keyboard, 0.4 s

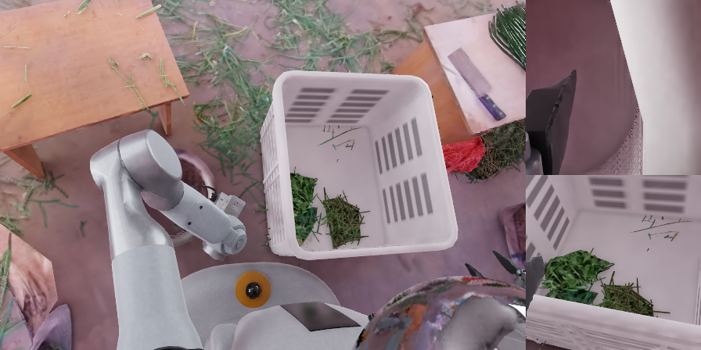R 689 784 45, -34 50 79, 94 13 32, 92. L 74 1207 201, -15 93 33, 85 29 -44, 57. Camera 1307, 21 94 26, 98 -22 0

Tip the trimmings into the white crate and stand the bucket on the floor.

L> d2 r10 s5 k1 q3 l1 z9
